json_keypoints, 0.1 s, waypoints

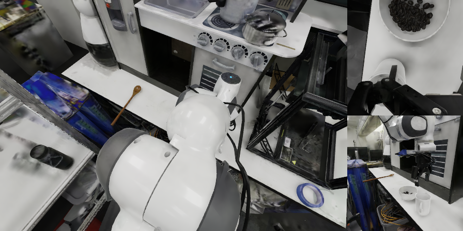R 465 -125 110, 1 0 -100, 100 -4 1, 88. Camera 30 -37 857, 50 14 -86, 26 -97 0
{"arm": {"points": [463.3, -124.6, 229.9, 411.1, -122.9, 109.2, 518.7, -127.3, 110.6]}}

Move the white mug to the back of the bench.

{"arm": {"points": [432.3, -124.9, 246.4, 379.2, -133.0, 126.4, 485.8, -117.5, 126.5]}}
